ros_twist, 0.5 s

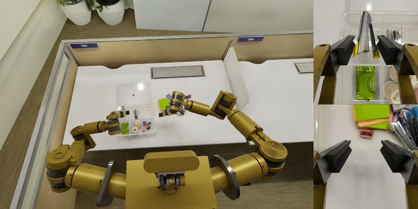R 452 -54 65, 33 5 -94, 14 -99 0, 55. L 475 277 89, 48 2 -88, 6 -100 1, 42. Camera -86 43 1266, 46 -2 -89, -5 -100 -1

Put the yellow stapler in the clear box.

right_twist: {linear: {x: 0.026, y: -0.002, z: -0.021}, angular: {x: -0.02, y: 0.08, z: -0.06}}
right_gripper: {position: 0.050}
left_twist: {linear: {x: -0.005, y: 0.005, z: -0.026}, angular: {x: -0.01, y: 0.03, z: -0.01}}
left_gripper: {position: 0.000}
